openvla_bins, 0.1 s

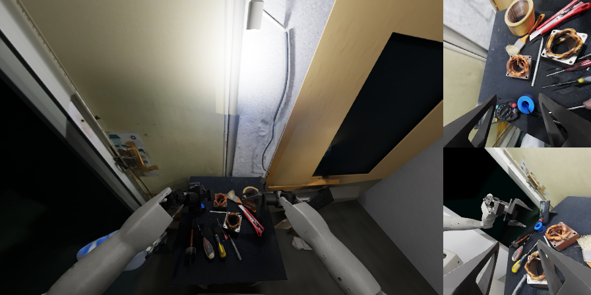R 102 241 613, -100 -1 0, 0 10 100, 69. L -82 263 654, 47 35 81, 16 87 -47, 74. Base. Camera 751, 0 -76 -65

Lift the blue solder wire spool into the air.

131 127 129 129 130 127 196 129 129 129 125 132 144 198 128 128 128
